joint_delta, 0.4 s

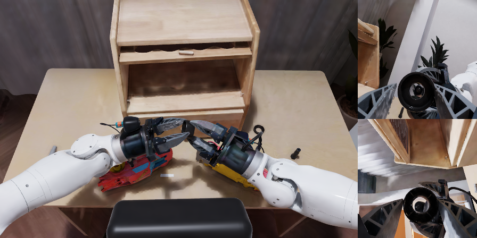R joints -47 -19 4 -115 154 12 37, 381 -45 258, 53 83 18, -9 26 -96, 46. L joints 51 -40 -18 -93 -81 -19 -48, 387 -23 259, 15 -95 26, -95 -7 30, 47. Camera -4 2 853, 58 -2 -81, -2 -100 1

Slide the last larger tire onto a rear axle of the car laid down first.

R499500500497501492501519 L501501500499500499499454
